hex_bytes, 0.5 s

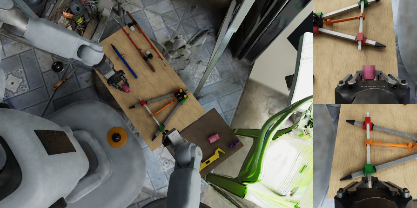R 43 1228 126, -28 88 39, 81 0 58, 7. L -145 1219 340, 38 88 -27, -78 15 -61, 29. Camera 1424, 0 98 21, 100 0 0

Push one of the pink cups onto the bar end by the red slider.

800800800800800800FFF83577584292A7F43A8FFF
